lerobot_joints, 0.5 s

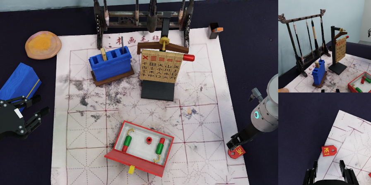R joints 95 50 -118 -103 -39 -52 43, 359 -211 51, -2 6 -100, -40 92 7, 50. L joints -92 89 122 -105 -72 -18 -31, 423 244 197, 56 -78 -26, -81 -58 0, 26. Camera 164 52 808, 41 -3 -91, -6 -100 0
{"right_j1.pos": 95.4, "right_j2.pos": 50.3, "right_j3.pos": -118.3, "right_j4.pos": -102.5, "right_j5.pos": -39.2, "right_j6.pos": -52.5, "right_j7.pos": 43.1, "right_grip.pos": 69, "left_j1.pos": -91.5, "left_j2.pos": 88.6, "left_j3.pos": 122.5, "left_j4.pos": -105.3, "left_j5.pos": -71.6, "left_j6.pos": -18.2, "left_j7.pos": -31.1, "left_grip.pos": 35}

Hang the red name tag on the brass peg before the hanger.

{"right_j1.pos": 96.9, "right_j2.pos": 48.9, "right_j3.pos": -120.9, "right_j4.pos": -106.6, "right_j5.pos": -40.1, "right_j6.pos": -51.0, "right_j7.pos": 46.1, "right_grip.pos": 70, "left_j1.pos": -91.5, "left_j2.pos": 88.6, "left_j3.pos": 122.5, "left_j4.pos": -105.3, "left_j5.pos": -71.6, "left_j6.pos": -18.2, "left_j7.pos": -31.1, "left_grip.pos": 36}
